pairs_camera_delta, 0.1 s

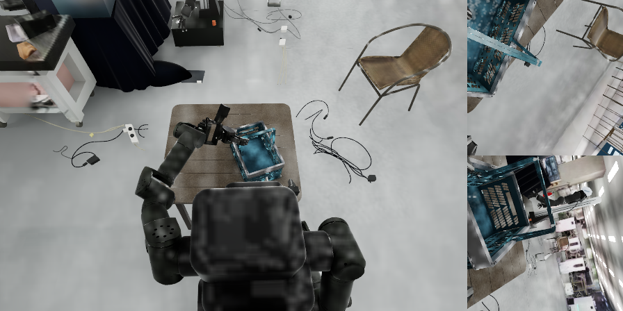R 203 99 1296, -7 -79 60, 98 7 20, 107. L 50 -84 1276, 84 8 54, 46 44 -77, 107. Camera 1356, -2 -53 -85

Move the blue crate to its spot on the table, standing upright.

L: position x=+7 y=-16 z=+13 rotation rx=+5.9 ry=-3.7 rz=+7.4
